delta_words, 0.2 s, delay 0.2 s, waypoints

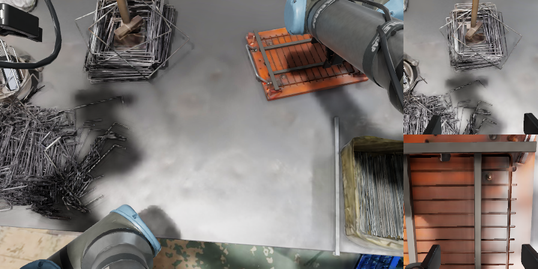R 310 708 571, -1 100 -1, 20 -1 -98, 87. L -314 359 346, 6 88 47, 99 -1 -10, 88. Camera 775, -4 91 42, 100 4 0

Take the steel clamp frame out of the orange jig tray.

R left 5 down 9 ccw 1 close 31
